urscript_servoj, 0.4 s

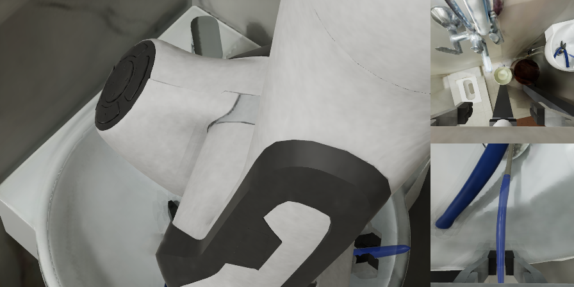R joints 19 39 -11 -124 -21 125 31, 415 -276 -5, -48 -47 -74, 65 -76 6, 10. L joints 0 -39 -1 -159 0 119 45, 324 254 315, -1 2 -100, -3 -100 -2, 78. Camera 207 70 771, 40 -35 -85, -64 -77 1
servoj([0.3266, 0.6722, -0.1979, -2.1672, -0.3580, 2.1826, 0.5393]) # right
rq_move(223) # right
servoj([-0.0071, -0.6800, -0.0169, -2.7734, 0.0051, 2.0793, 0.7940]) # left
rq_move(0) # left

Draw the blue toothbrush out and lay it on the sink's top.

servoj([0.4462, 0.4821, -0.3603, -2.4138, -0.5934, 2.3915, 0.8926]) # right
rq_move(255) # right
